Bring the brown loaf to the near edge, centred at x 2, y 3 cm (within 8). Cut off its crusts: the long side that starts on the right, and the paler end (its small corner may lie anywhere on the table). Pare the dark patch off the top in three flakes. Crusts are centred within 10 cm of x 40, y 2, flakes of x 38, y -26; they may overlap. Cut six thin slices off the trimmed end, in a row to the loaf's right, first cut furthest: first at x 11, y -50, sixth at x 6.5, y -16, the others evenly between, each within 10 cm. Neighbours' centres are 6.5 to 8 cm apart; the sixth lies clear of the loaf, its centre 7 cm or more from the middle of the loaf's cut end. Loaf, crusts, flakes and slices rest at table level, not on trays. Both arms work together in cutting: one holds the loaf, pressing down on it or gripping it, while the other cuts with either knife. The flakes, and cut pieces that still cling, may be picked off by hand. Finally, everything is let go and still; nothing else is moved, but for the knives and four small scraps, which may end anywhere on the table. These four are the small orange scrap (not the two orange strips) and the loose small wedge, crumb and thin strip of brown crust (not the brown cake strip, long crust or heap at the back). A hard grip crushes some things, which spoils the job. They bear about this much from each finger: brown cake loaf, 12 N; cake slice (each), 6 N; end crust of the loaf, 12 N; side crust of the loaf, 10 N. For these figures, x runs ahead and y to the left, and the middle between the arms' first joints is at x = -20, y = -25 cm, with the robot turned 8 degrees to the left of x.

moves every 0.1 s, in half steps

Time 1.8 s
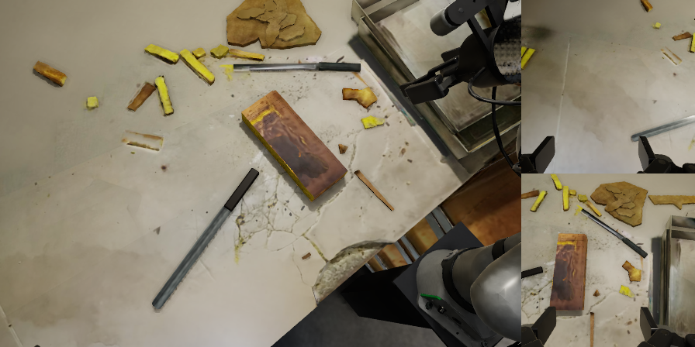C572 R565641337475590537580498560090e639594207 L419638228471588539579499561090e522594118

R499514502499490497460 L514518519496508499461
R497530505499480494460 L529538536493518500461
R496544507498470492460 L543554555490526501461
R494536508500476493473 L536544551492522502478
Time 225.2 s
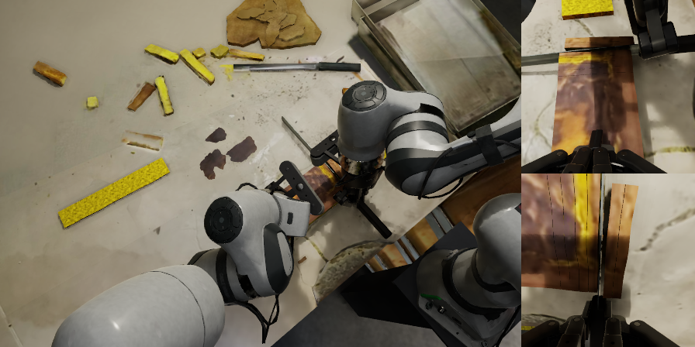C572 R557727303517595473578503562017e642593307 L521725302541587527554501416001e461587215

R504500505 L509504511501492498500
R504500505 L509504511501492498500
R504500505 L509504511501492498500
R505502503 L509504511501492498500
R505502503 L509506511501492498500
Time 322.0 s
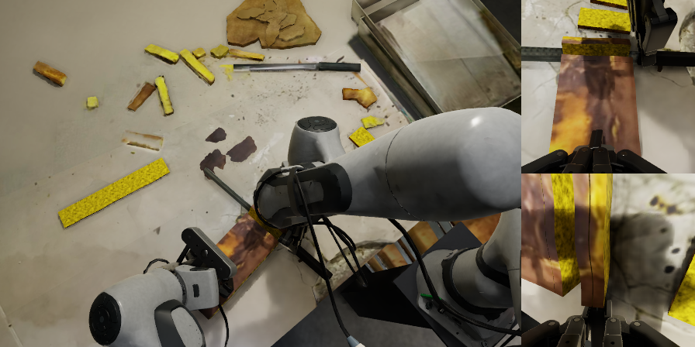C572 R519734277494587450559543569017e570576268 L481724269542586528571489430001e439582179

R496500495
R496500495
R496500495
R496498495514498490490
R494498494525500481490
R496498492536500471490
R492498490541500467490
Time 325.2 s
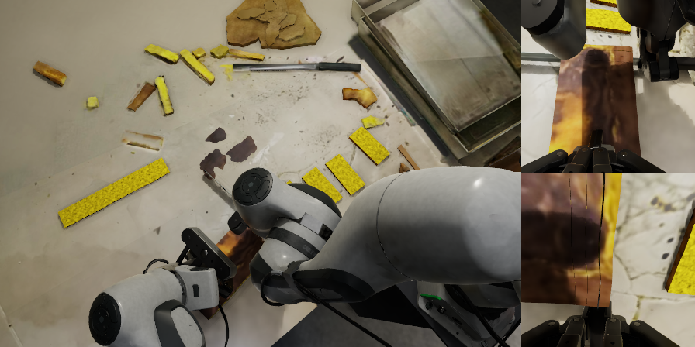C572 R518733276524596483564497576017e569576258 L481724268542586528571489430001e439582179

R496462495497502508490
R499462494497502508490
R500460493497502508490
R500464493497502508490
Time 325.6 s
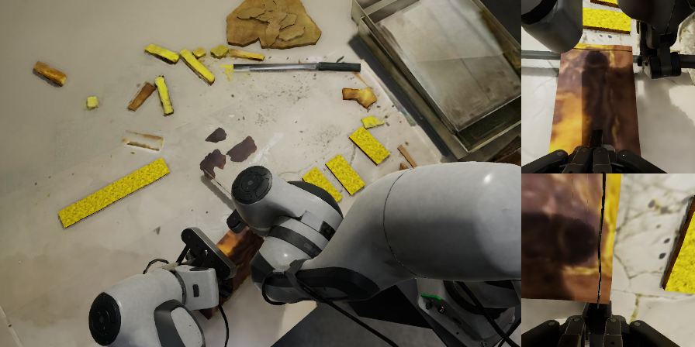C572 R517731276524596483564497577017e570575259 L481724268542586528571489430001e439582179

R501468491497502508490
R502472489496502507490
R502474489496502507490
R502474489497502505490
R502476489497502505490
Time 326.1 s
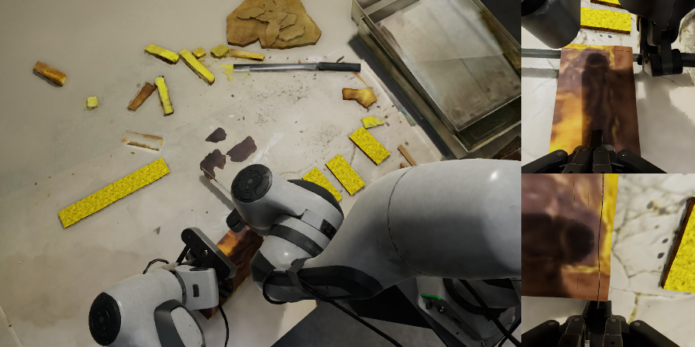C572 R517730277524596483564498576017e571574259 L481724268542586528571489430001e439582179

R502476489497502505490
R502480489497502505490
R502486489
R503492492
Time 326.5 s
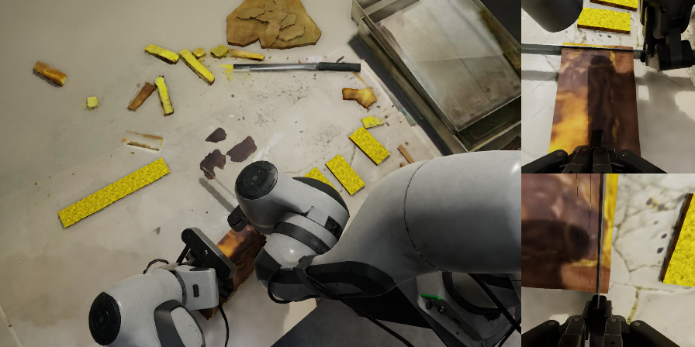C572 R517728276522596482565500576017e574573260 L481724268542586528571488430001e439582179

R502498494
hold
R503504499
R503504499
R503504499
R499506502490500508490
R498506503481500518490
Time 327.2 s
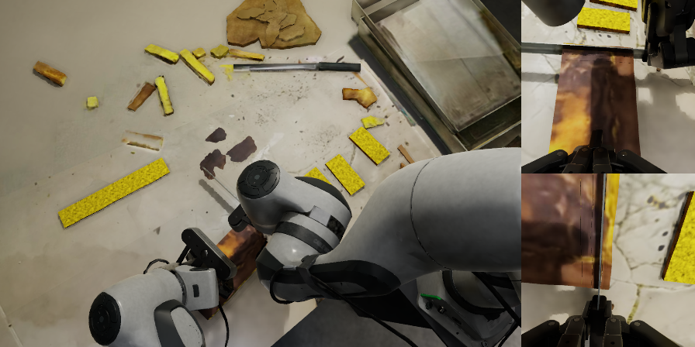C572 R517727275520596480565502576017e576572261 L481724268542586528571488430001e439582179

R497506505474500524490
R497506508472498527490
R496506507474500524490
R493506507477500523490
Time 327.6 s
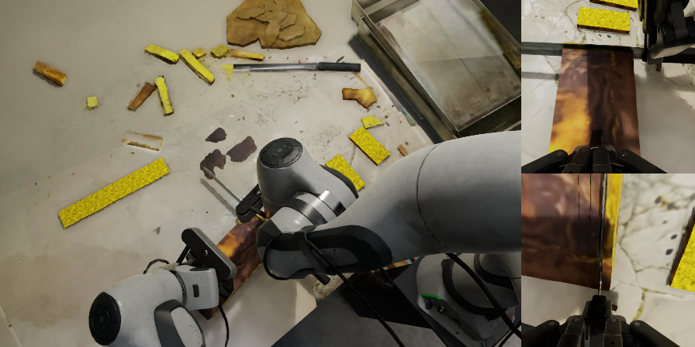C572 R517727276510594468564518574017e577572263 L481724268542586528571488430001e439582179

R493508507477500523490
R493508507477500523490
R492506504477498523490
R492508504477498523490
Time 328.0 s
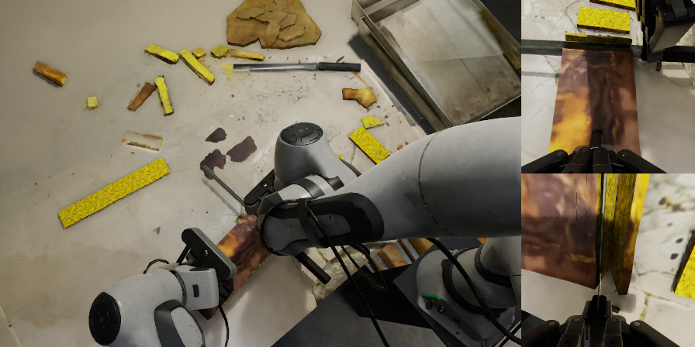C572 R517727276501591458562532572017e577572265 L481724268542586528571488430001e439582179

R491508503477498523490
R489510505477498523490
R489512505477498523490
R489516505477498523490
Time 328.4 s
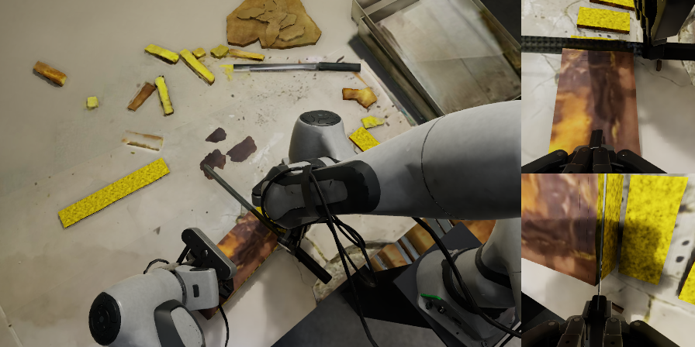C572 R518726276491585449558546567017e577572267 L481724268542586528571488430001e439582179

R489518505479498520490
R488520504481498518490
R487520506487498513490
R485522504492498509490
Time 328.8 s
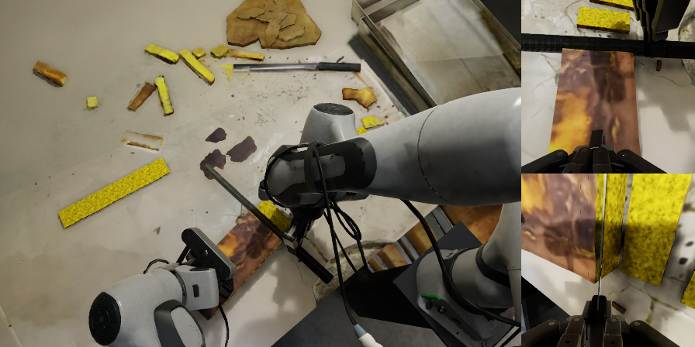C572 R518726276485581443554555564017e576573269 L481724268542586528571488430001e439582179

R485522504494498506490
R483522503495498504490
R485522504495498504490
R486522507
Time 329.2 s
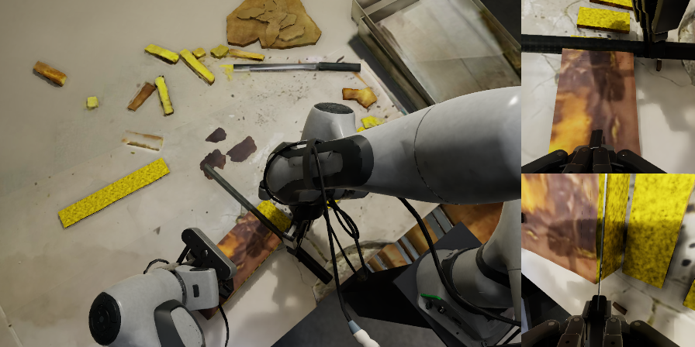C572 R518726276485580442554556563018e576573269 L481724268542586528571488430001e439582179

R486520507
R487520506
R488520507
R488520507
R488520507
R488520507
R488520507
R488520507
R491522506509500494490
R496522507522500486490
R499524504532502478490
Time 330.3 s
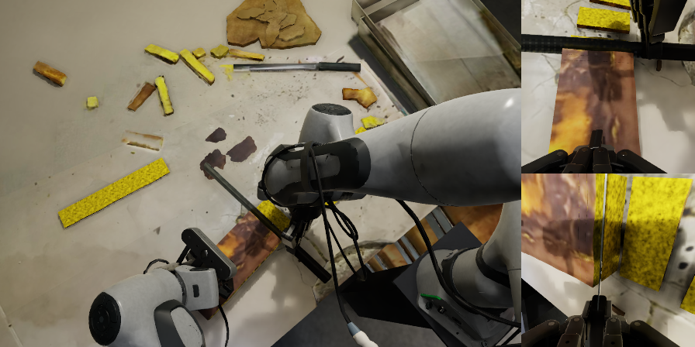C572 R517727277487582445555552565018e575573268 L481724268542586528571488430001e439582179

R504520501538502472490
R507514497539502471490
R509508494538502472490
R511506495536502471490 L499482502
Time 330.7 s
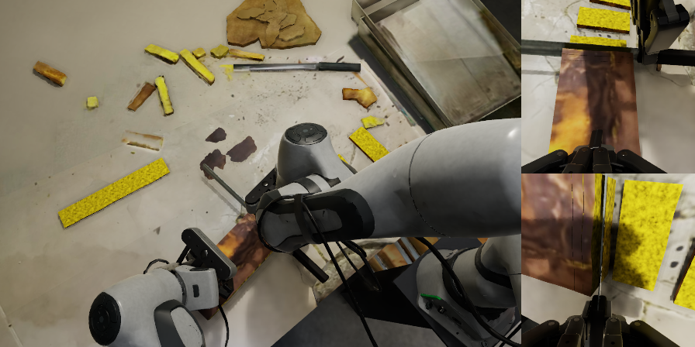C572 R517729277501592461561530573018e575573264 L481724268542586528571488430001e439582178

R511508495536502471490 L498464499
R512508496536502471490 L488462492500498500500
R510510499536502471490 L476468486498496499500
R504508505527502482490 L465480481496496499500
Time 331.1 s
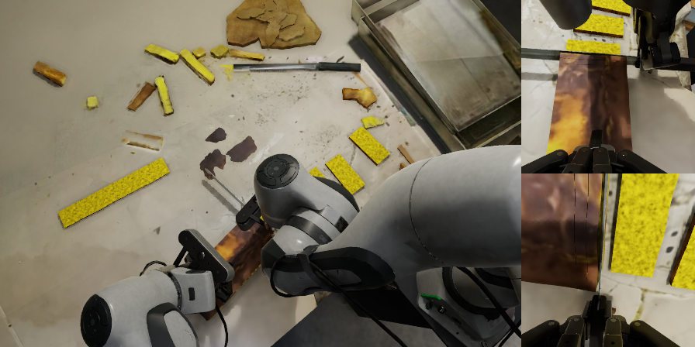C572 R518730274514596476564510576018e575573261 L482721266544585527570486430001e439581173

R499506512516502491490 L463488480496496499500
R491506511509500497490 L462490482497498501500
R483508508507500497490 L462490482497500501500
R475508498507500497490 L462490482
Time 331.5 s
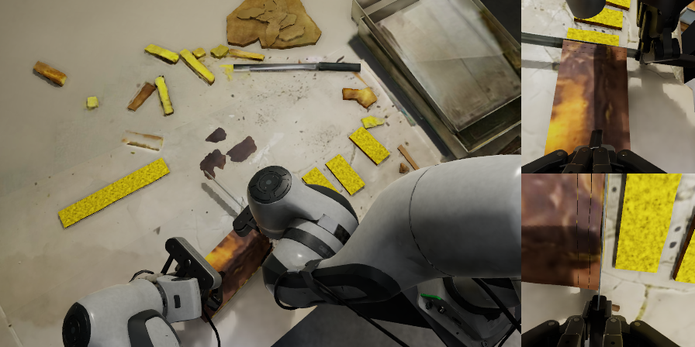C572 R518730272517597480565504576018e575573260 L477720261547585524570480432001e440580167

R468508490507498497490 L461490483499500502500
R464510485507498497490 L460490485499500502500
R462512484505498496490 L458492484499502502500
R471516493505500496490 L467490492
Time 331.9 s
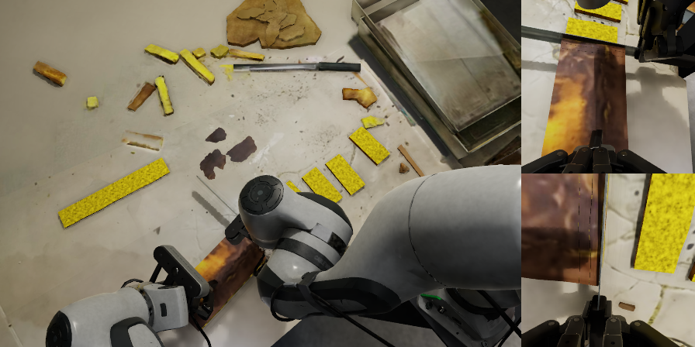C572 R513728268516597481564504576018e575573259 L473720257550584522570476433001e440580163

R473518497505500496490 L466490497501502503500
R475520498505500496490 L469488499
R475520498 L468488500501502503500
R478522500 L469488506
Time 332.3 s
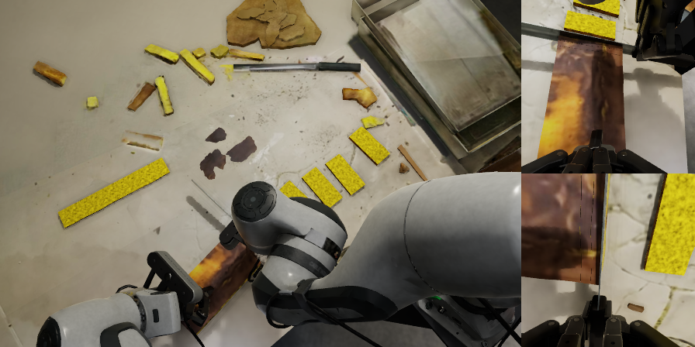C572 R511728267516597481564504577018e574573258 L471721254551583521570474433001e440580161

R479522498 L473488511503502507500
R479522498 L477488516503502507500
R476522496 L479488517504504508500
R476522493 L479488517504502508500
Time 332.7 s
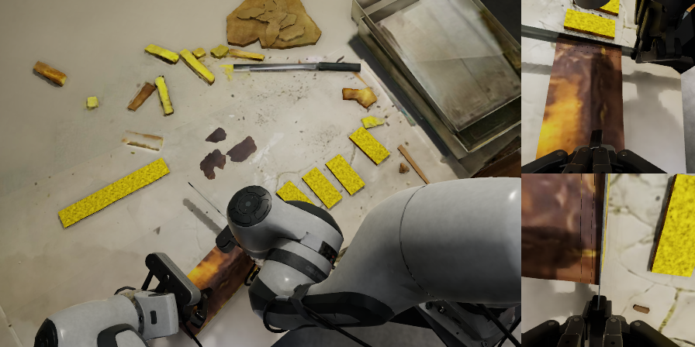C572 R510728265517597482564504577018e573573257 L471721253551583520570473434001e440580160

R479522495 L478488519504502508500
R483522501 L480488515504500505500
R486522503 L487492513
R489522505 L494496508e503498502
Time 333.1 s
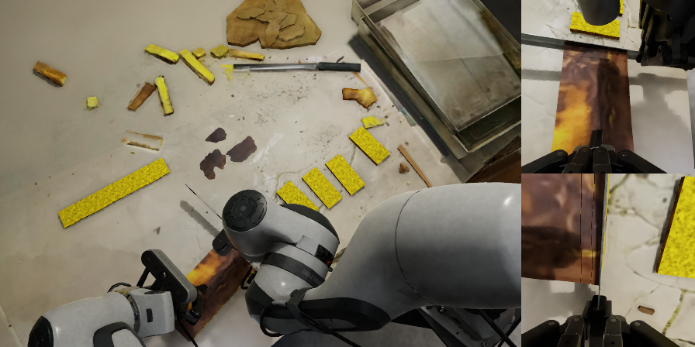C572 R508728264517597482563503577018e572574256 L468719255549585522569477432001e441580160

R489520505 L501498503
R492518504
R493512503
R496504502
